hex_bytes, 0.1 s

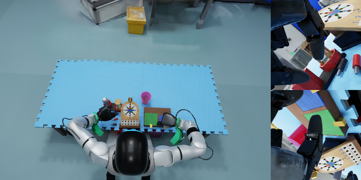R 211 1027 364, 1 96 29, -100 0 5, 32, tips 5 65 126, 2 107 119, -42 46 51. L -159 1037 449, -1 82 57, -100 1 -4, 27, tips -5 -71 128, -6 -105 123, -46 -48 60. Camera 1105, 2 85 52, 100 -2 0

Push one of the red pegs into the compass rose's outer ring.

80080080080080080096380080080080080080080080080082C82382E7ED7DD7EFBCC800800800800800800800800800
